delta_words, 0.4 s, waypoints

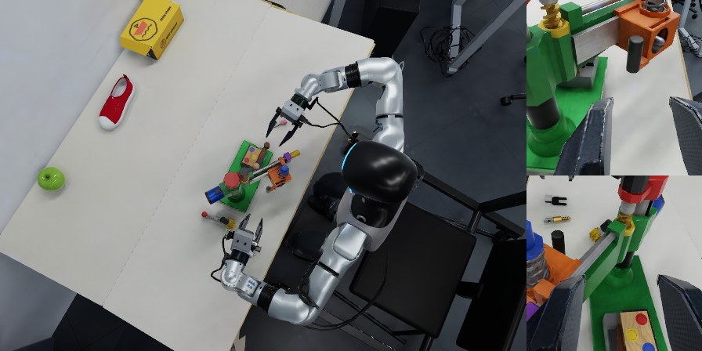R 34 939 337, -55 35 -76, -83 -14 54, 39. L -23 997 117, 34 27 90, 94 -4 -35, 32. Camera 1159, 0 97 24, 100 0 0

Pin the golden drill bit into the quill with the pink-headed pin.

R left 7 down 68 away 100 tipnear 1 cw 10 tipleft 3 open 1 L left 1 down 28 near 14 tipnear 7 cw 12 tipleft 20 close 1
